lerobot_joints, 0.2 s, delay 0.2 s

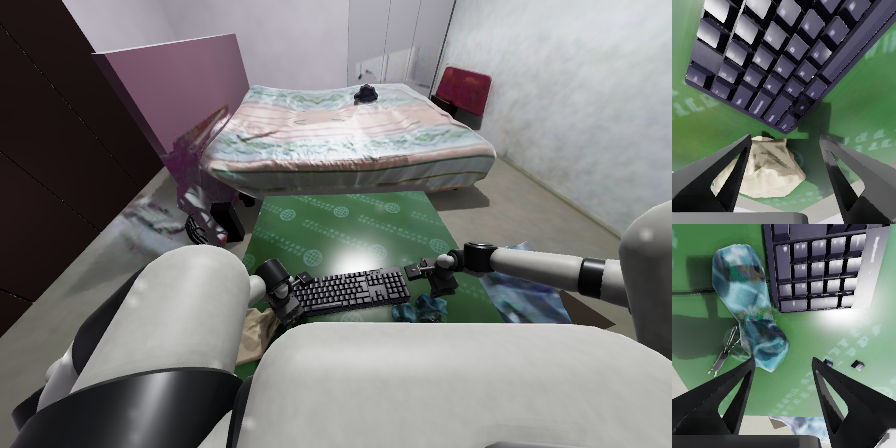R joints -29 64 -62 -109 -17 28 -51, 390 -245 72, -1 7 -100, 100 8 -1, 69. L joints 7 57 -29 -130 6 79 -24, 318 225 42, -1 -2 -100, -71 -70 2, 83. Torso joints 398. Base. Camera 63 57 695, 71 1 -71, 1 -100 -1
{"right_j1.pos": -29.0, "right_j2.pos": 64.0, "right_j3.pos": -61.7, "right_j4.pos": -108.9, "right_j5.pos": -17.0, "right_j6.pos": 28.0, "right_j7.pos": -50.8, "right_grip.pos": 76, "left_j1.pos": 6.9, "left_j2.pos": 56.8, "left_j3.pos": -29.1, "left_j4.pos": -130.5, "left_j5.pos": 6.2, "left_j6.pos": 79.1, "left_j7.pos": -24.4, "left_grip.pos": 92, "t1.pos": 398.1, "forward.pos": 0.0, "left.pos": 0.0, "turn_left.pos": 0.0}

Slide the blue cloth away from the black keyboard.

{"right_j1.pos": -29.4, "right_j2.pos": 67.4, "right_j3.pos": -64.9, "right_j4.pos": -112.8, "right_j5.pos": -20.1, "right_j6.pos": 24.3, "right_j7.pos": -49.9, "right_grip.pos": 100, "left_j1.pos": 5.3, "left_j2.pos": 56.7, "left_j3.pos": -29.7, "left_j4.pos": -130.1, "left_j5.pos": 10.6, "left_j6.pos": 78.4, "left_j7.pos": -20.7, "left_grip.pos": 94, "t1.pos": 398.1, "forward.pos": -0.2, "left.pos": 0.0, "turn_left.pos": 0.0}
